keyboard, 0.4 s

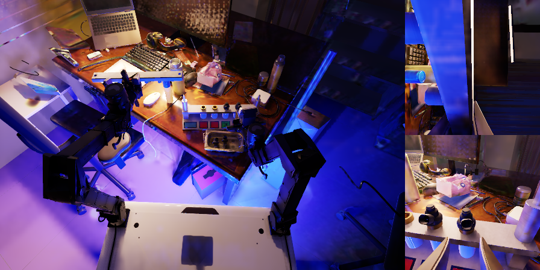R 164 730 608, -16 9 98, 99 0 16, 35. L -255 553 649, 15 1 99, -1 -100 1, 17. Camera 839, -1 83 56, 100 1 0

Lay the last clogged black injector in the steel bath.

R> x1 L> x17
